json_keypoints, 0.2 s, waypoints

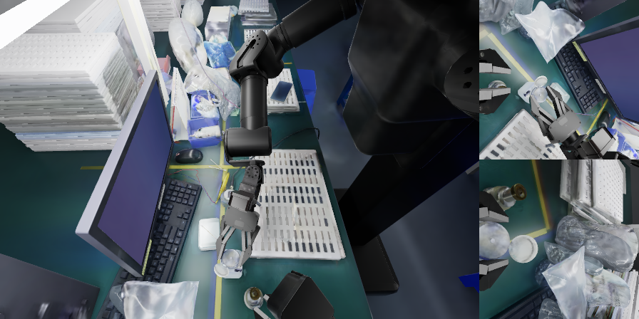R 355 278 104, 30 81 -51, 94 -34 1, 45. L 290 401 249, 45 -46 -77, -71 -70 0, 18. Camera 334 431 681, -1 -62 -78, -100 3 -1
{"right": {"points": [318.6, 181.3, 165.2, 324.3, 289.4, 104.2, 384.9, 267.2, 104.7]}, "left": {"points": [235.3, 455.2, 341.2, 276.5, 387.2, 249.2, 303.3, 413.8, 249.4]}}

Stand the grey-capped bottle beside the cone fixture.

{"right": {"points": [319.2, 180.4, 162.0, 345.8, 281.0, 101.5, 364.6, 274.1, 101.5]}, "left": {"points": [235.4, 455.2, 341.3, 276.6, 387.2, 249.4, 303.7, 414.1, 249.6]}}
